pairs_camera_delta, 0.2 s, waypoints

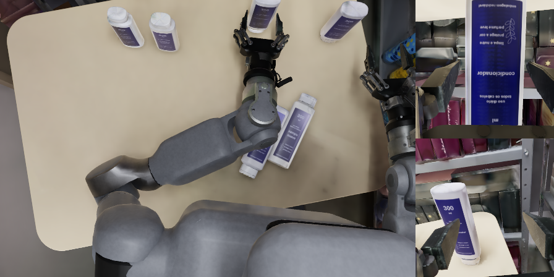R 389 -199 885, -7 -95 30, 100 -6 4, 73. L 130 -297 966, 9 -91 41, -99 -10 0, 72. Camera 1045, 0 -7 -100

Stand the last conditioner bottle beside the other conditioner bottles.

R: position x=+0 y=+0 z=+0 grip=+1 | L: position x=+0 y=+0 z=-1 rotation rx=+0.0 ry=-0.1 rz=+0.1 grip=+2
